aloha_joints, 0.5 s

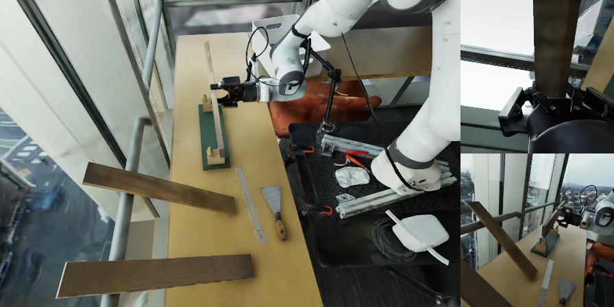R joints -35 31 3 -127 137 105 95, 658 -215 227, 99 16 2, 5 -15 -99, 73. Camera 569 499 827, 2 -60 -80, -100 -3 0
[-0.602, 0.535, 0.053, -2.218, 2.388, 1.838, 1.649, 0.83]

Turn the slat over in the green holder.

[-0.627, 0.774, 0.078, -2.066, 2.396, 1.768, 1.729, 0.37]
